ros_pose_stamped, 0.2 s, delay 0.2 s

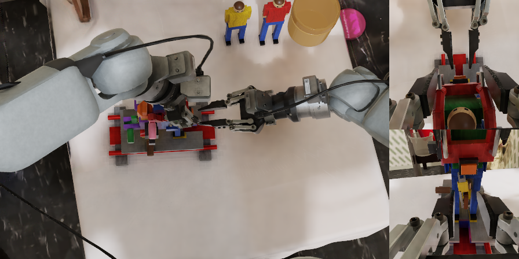R 420 -67 142, 19 93 -32, 98 -20 2, 28. L 426 -52 201, -5 -35 -93, -98 18 -2, 49. Camera 107 33 1359, 23 -6 -97, -25 -97 0
right_pose: {position: {x: 0.4205, y: -0.0668, z: 0.1420}, orientation: {x: -0.626, y: -0.518, z: -0.456, w: 0.363}}
right_gripper: {position: 0.0275}
left_pose: {position: {x: 0.4261, y: -0.0516, z: 0.2009}, orientation: {x: 0.627, y: -0.758, z: 0.122, w: 0.135}}
left_gripper: {position: 0.0490}

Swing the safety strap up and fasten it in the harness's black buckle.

right_pose: {position: {x: 0.4243, y: -0.0548, z: 0.1378}, orientation: {x: -0.623, y: -0.518, z: -0.457, w: 0.368}}
right_gripper: {position: 0.0279}
left_pose: {position: {x: 0.4258, y: -0.0475, z: 0.1961}, orientation: {x: 0.629, y: -0.757, z: 0.119, w: 0.133}}
left_gripper: {position: 0.0046}
